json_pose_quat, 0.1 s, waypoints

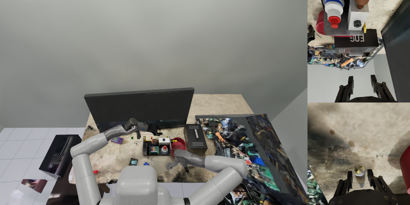R 293 -320 15, 5 -34 -94, 99 13 1, 32. L 485 -108 249, 17 -79 -59, 98 20 2, 37. Camera -82 -40 1149, 70 -2 -72, -2 -100 1
{"right": {"position": [0.293, -0.320, 0.015], "rotation": [0.133, 0.649, 0.740, -0.113], "gripper": 0.032}, "left": {"position": [0.485, -0.108, 0.249], "rotation": [0.355, 0.567, 0.688, -0.280], "gripper": 0.037}}

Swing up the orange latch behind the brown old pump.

{"right": {"position": [0.293, -0.320, 0.055], "rotation": [0.132, 0.648, 0.741, -0.114]}, "left": {"rotation": [0.355, 0.569, 0.687, -0.279], "gripper": 0.038}}
